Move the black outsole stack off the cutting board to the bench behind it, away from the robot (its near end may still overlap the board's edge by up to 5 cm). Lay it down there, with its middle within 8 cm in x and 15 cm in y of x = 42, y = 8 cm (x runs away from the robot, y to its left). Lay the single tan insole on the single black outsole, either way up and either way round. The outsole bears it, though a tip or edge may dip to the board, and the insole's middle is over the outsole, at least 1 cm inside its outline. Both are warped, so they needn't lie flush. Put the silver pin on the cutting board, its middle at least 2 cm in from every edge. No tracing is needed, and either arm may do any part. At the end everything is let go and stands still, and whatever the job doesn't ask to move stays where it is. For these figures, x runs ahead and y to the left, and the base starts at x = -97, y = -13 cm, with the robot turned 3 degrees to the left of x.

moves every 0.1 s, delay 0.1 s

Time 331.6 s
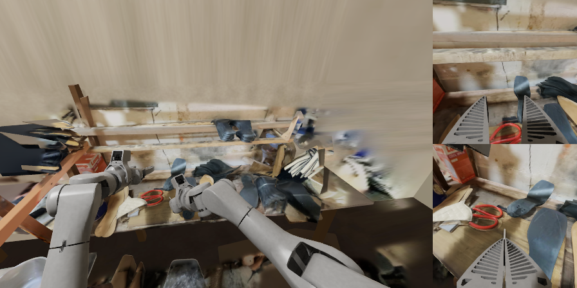C528 R446650398452564560578500562000e538595284 L415615414503544590600499497072e421605262 E500527

R498499499
R498500499
R498500499
R498500498
R498500498
R498500498
R498500498
R498500498
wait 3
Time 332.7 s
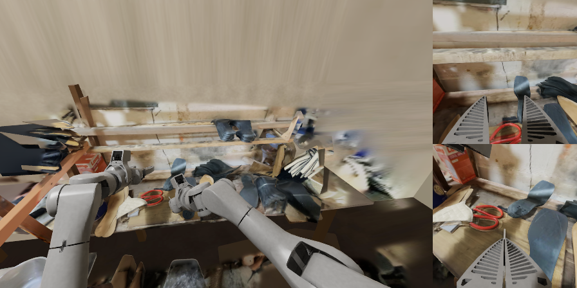C528 R445649398452564560578500562000e538595284 L415615414503544590600499497072e421605262 E500527

hold
R500507500
R500513500
R501515500
R502511500
R502508500
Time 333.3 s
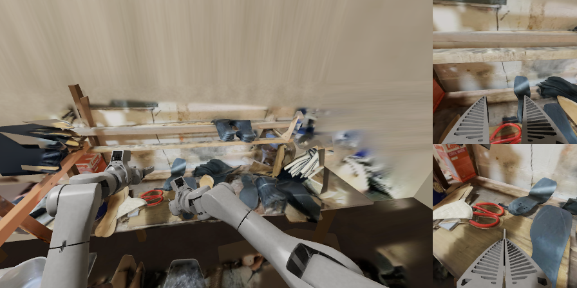C528 R445653398452564560578501562000e538596284 L415615414503544590600499497072e421605262 E500527

R502505500500500499520
R502503501500500499520
R502501501500500500515
R501501501
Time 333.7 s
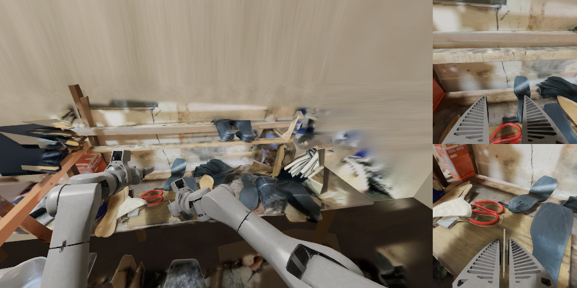C528 R445655398452564559578501562018e538596284 L415615414503544590600499497072e421605262 E500527

hold
hold
hold
R504481497500500499517
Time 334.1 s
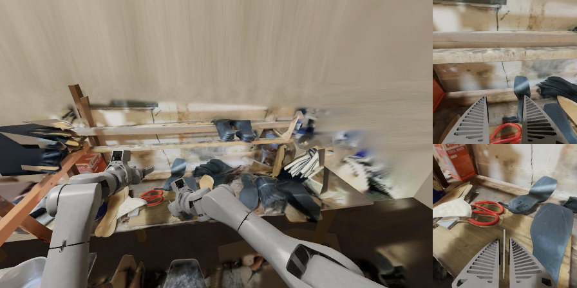C528 R445654398452564560578501562019e538596284 L415615414503544590600499497072e421605262 E500527

R506460494500500499517
R516455502501506500531
R525462510500512500524
R514480504499508501513
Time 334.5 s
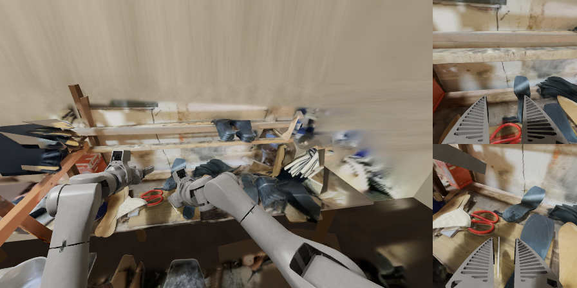C528 R453639400458564564584499555054e538596283 L415615414503544590600499497072e421605262 E500527

R499493497
R499501497
hold
hold
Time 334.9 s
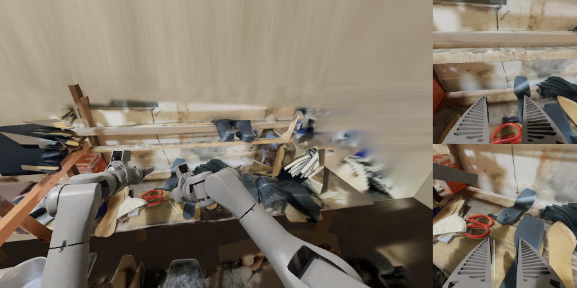C528 R452637400458564565584500554056e535596282 L415615414503544590600499497072e421605262 E500527

hold
R529505523501512501500e496502495
R590521557503533501500e490505484
R609533553502538500500e489506481
R556526517500519500500e493504487
R509509499500504501500
